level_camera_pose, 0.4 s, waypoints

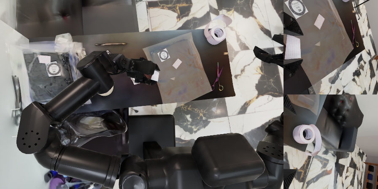R 593 663 295, -42 58 70, 86 0 51, 103. L 138 773 152, 72 69 -7, -21 13 -97, 50. Camera 866, 9 99 8, 100 -9 0
R648666324458558570586500551103 L534693288572569493479513403050

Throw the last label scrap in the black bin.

L522695284570571497479516403040
